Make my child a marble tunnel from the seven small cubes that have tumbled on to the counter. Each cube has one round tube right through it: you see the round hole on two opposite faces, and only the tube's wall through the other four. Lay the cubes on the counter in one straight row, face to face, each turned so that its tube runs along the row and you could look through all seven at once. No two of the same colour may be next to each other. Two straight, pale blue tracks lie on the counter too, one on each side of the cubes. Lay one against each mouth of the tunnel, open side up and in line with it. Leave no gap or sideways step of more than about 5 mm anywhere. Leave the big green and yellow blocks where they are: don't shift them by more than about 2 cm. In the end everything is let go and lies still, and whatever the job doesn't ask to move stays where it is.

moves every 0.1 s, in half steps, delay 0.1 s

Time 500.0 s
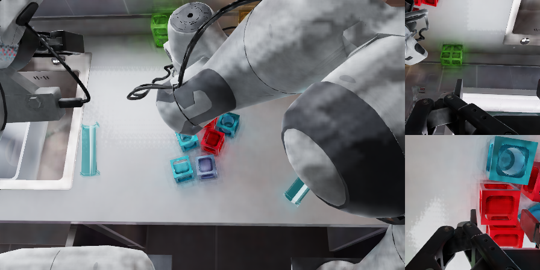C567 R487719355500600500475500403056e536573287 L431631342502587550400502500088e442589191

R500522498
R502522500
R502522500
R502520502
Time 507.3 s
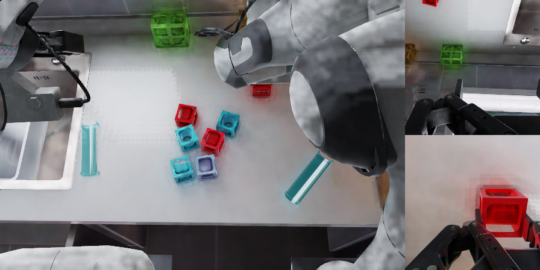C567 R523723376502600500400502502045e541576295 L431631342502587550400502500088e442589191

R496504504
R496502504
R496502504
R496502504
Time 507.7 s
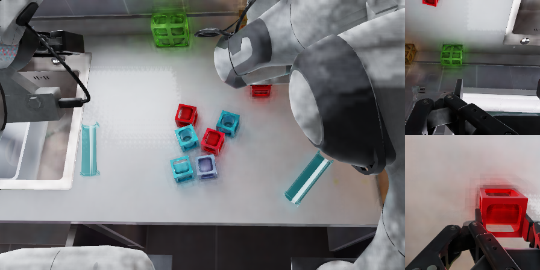C567 R523724376501600500400501503045e541577295 L431631342502587550400502500088e442589191

hold
hold
hold
hold
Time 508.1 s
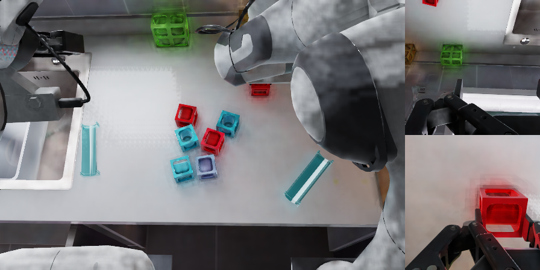C567 R523724377500600500400500502045e541577296 L431631342502587550400502500088e442589191

hold
hold
R500498498500500498525 L480510498496492500500
R502498498500502498525 L460520499492486501500
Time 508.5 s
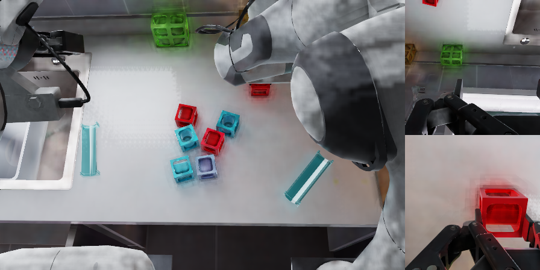C567 R523724377500600500400500502045e541577296 L431631342502587550400502500088e442588191

R502480498500502498525 L434534496486476501500
R502462498500502498518 L416544497480468500500
R502452498500502498509 L418542497480468500500
R493430483504504498500 L418540499480468500500
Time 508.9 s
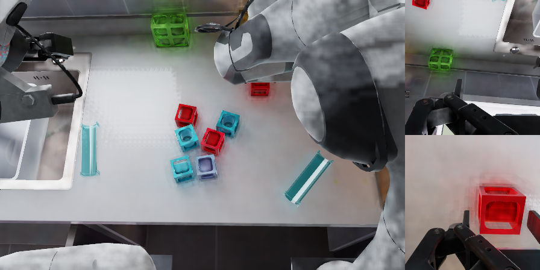C567 R522722378499600500400499502071e542576294 L422637341497590544401502488088e446585195

R487414467508508499500 L420534501482470500500
R487416459508510497500 L429524504484474501500
R478436430514516495500 L435520505486476501500
R469458411519522494500 L443520507488478501500
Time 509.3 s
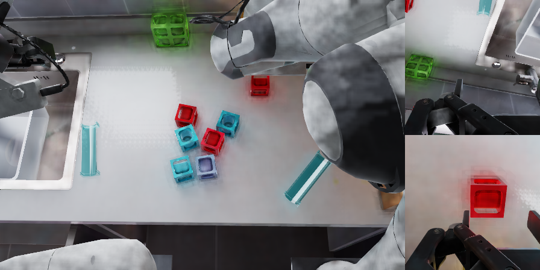C567 R519712377499600504400499505071e543572288 L413642340493593536403502476088e449580201

R464476401523526494500 L447518508490480501500
R457486396526526496500 L453518508492484501500
R455488394528528496500 L457520508492486501500
R460486404528526498500 L463516507494488501500
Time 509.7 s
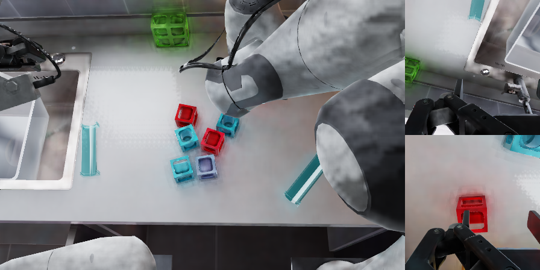C567 R512711366505599515401503516071e543568279 L407646340491595531405501469088e450576206

R460484406526526500500 L469516507496490502500
R459484410526526500500 L471516508496490502500
R472484431520520502500 L477510508498492502500
R475488438518518502500 L479510508498494502500
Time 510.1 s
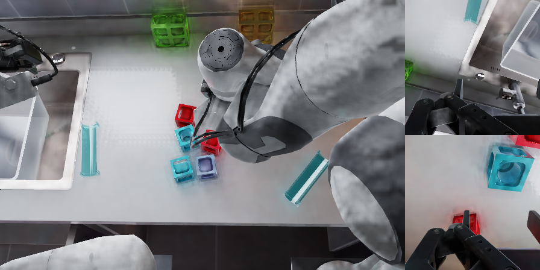C567 R505710355510596527403503526071e544566274 L405650340491596528406501466088e450573209

R481492444516518501500 L481510506
R490492455512514501500 L483506507
R492498457510512499500 L486506505
R493502459510512499500 L486506505
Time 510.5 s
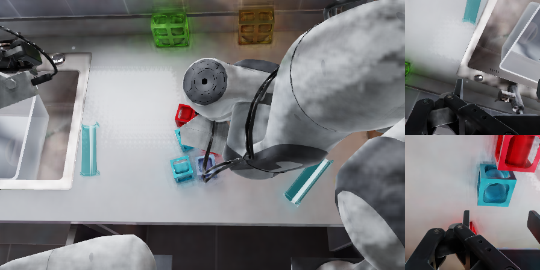C567 R502711350511594532405501532071e544565271 L404652341491596528406501465088e450572211

R497502466510510499500 L488504503
R497506468508508499500 L488504503
R498510472506508499500 L488504501
R500510476504506498500 L488504501
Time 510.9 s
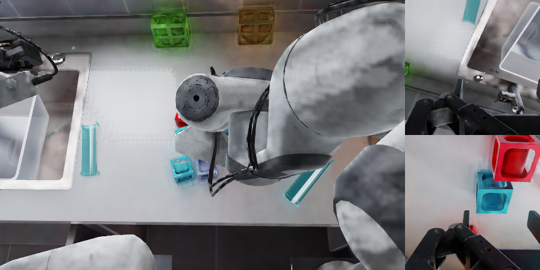C567 R500712347513593535406500535071e543565271 L403652341491596527406501465088e449572212

R500514480504504498500 L488504501
R502518482 L490506501
R501520484 L490504501
R501518486 L490504499
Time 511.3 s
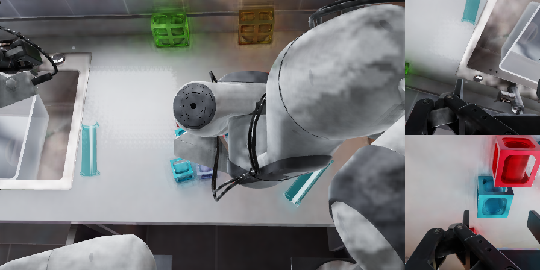C567 R501713346514592535407501536071e542565271 L403653342491596527406501465088e449572212

R499516490 L490502499
R497514492 L490502499
R495512494 L492502499
R492510495 L496502500
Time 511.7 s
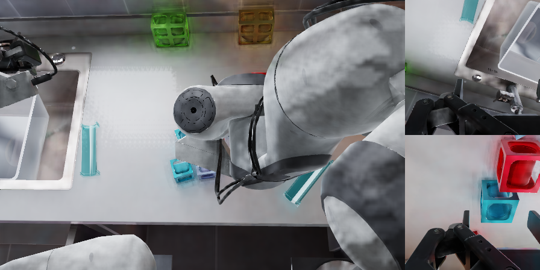C567 R502715346515592535407502536071e541566272 L402653342490596527407500464088e449571213

R492508495
R492506495
R492506495
R492504495
